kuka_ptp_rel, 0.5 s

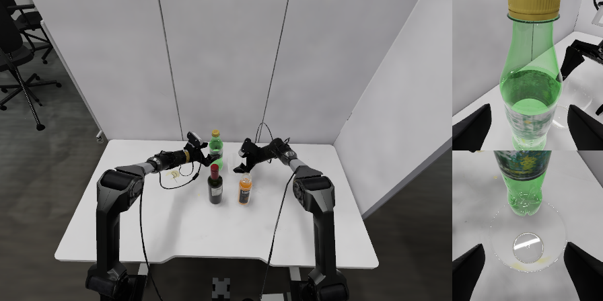R joints 11 137 -106 47 51 -87, 501 -69 84, 19 66 -72, 95 -30 -3, 84. L joints -15 124 -79 71 -35 -51, 517 58 143, 59 -71 -40, -76 -65 2, 80. Camera -120 -18 898, 65 1 -76, 3 -100 1

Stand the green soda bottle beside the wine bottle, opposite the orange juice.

R: PTP_REL {A1 1.15, A2 2.29, A3 -1.75, A4 0.26, A5 -1.09, A6 0.39}
R: GRIP(83.4)
L: PTP_REL {A1 -1.16, A2 2.83, A3 -3.89, A4 0.39, A5 1.20, A6 -1.31}
L: GRIP(80.5)
